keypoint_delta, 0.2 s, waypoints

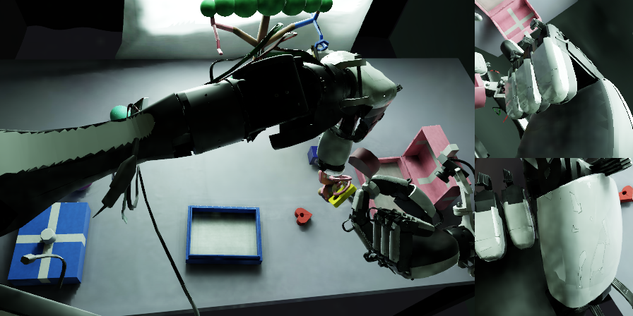R 242 488 289, -69 -20 70, 72 -25 64, 9, tips 16 89 75, 15 53 79, 21 74 13, 40 72 5, 56 71 -7. L 202 451 329, 42 85 -30, 63 -4 77, 52, tips 24 -109 81, 26 -31 83, 20 -73 15, 36 -72 4, 53 -71 -8. Camera 702, 9 83 55, 99 -11 0

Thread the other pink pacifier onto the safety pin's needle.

R530509499507500508493504496t500500500i500500500 L484484510506499511502501497t500501500i500500500
